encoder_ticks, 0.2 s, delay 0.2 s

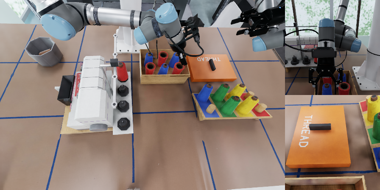R joints 18 -21 67 -58 106 -3, 339 303 178, 1 55 -83, 100 -2 -1, 74. L joints -74 -87 -94 -238 -151 -53, 310 486 357, -2 -93 -37, -100 2 0, 72. Camera 801 6 705, -41 7 -91, 6 100 5
2254,1808,2811,1391,3255,2016,74,1209,1062,984,-656,329,1440,72

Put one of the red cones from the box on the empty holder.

2246,1808,2723,1480,3247,2018,74,1209,1063,984,-656,329,1440,72
